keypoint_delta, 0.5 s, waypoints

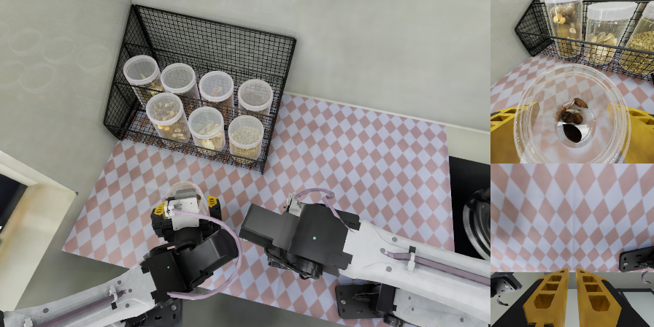R 99 589 45, 1 100 -1, 98 -2 -21, 8. L -129 623 161, -19 46 87, 98 6 18, 93. Camera 694, 1 92 39, 100 -1 0

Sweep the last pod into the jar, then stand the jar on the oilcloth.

R499497500502500501493501502 L510418459517493500507507504
